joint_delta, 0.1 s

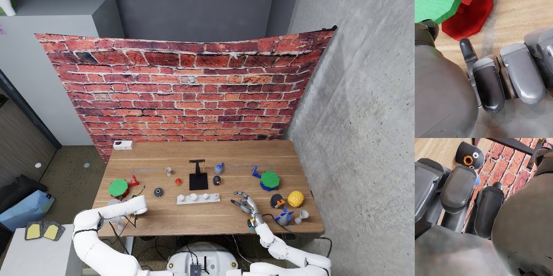R joints -40 -74 -75 -99 48 45 -25, 484 -203 125, 32 93 -18, -87 36 35, 52, tips -71 -133 230, -67 -197 231, -30 -139 134, -6 -137 139, 10 -146 127. L joints -28 60 122 -105 145 -67 10, 523 505 67, 83 55 -11, -5 -13 -99, 31, tips -59 150 218, -58 191 219, -28 153 120, -7 157 116, 12 162 110. Camera -71 -41 1339, 65 0 -76, -2 -100 -1

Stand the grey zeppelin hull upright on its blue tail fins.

R534496511536336463502506t500501500i500499500 L487494518504480508486503i500500500
